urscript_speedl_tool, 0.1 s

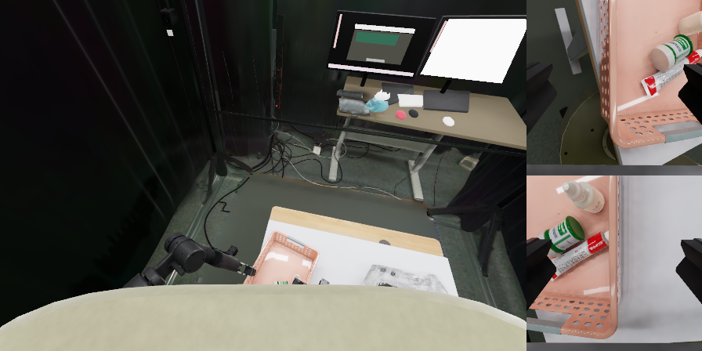R 151 859 207, -10 95 30, 85 24 -47, 78. L -74 859 295, 46 88 12, 82 -36 -45, 78. Base. Camera 988, 0 75 66, 100 1 0

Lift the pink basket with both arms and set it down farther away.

speedl(in_tool([-0.024, 0.018, 0.056, -0.04, -0.03, 0.06]), a=5) # right
rq_move(126) # right
speedl(in_tool([-0.005, -0.026, 0.050, -0.01, -0.02, 0.06]), a=5) # left
rq_move(124) # left
set_base([0.000, 0.000, 0.00])
